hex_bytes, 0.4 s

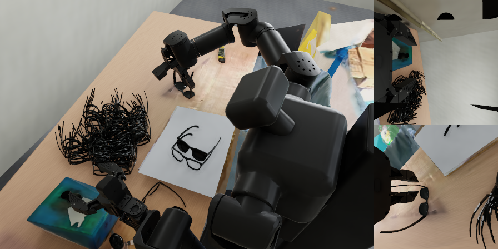R 20 912 1003, 33 94 11, -57 11 81, 32. L -311 749 406, -82 25 52, 54 2 84, 108. Camera 1008, 0 77 64, 100 -1 0

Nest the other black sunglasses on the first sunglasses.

87C7F48E174C672822B3E800800800800800800000
